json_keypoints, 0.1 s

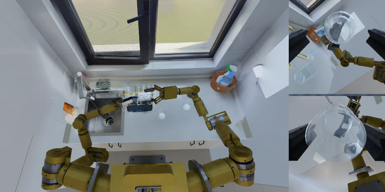R 459 1 296, -17 98 12, -58 0 -82, 66. L 446 84 285, 30 -94 13, -59 -8 80, 90. Camera 8 2 1189, 45 1 -89, -3 -100 -2
{"right": {"points": [479.1, -116.2, 281.5, 484.1, 1.4, 330.6, 434.3, 1.3, 260.4]}, "left": {"points": [409.3, 197.7, 269.6, 413.5, 80.1, 329.3, 478.2, 88.8, 241.3]}}

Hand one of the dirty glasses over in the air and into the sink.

{"right": {"points": [478.8, -116.6, 279.4, 472.2, 1.0, 312.0, 445.4, 0.8, 274.7]}, "left": {"points": [413.5, 169.1, 275.7, 417.7, 51.8, 336.5, 482.7, 60.2, 246.9]}}
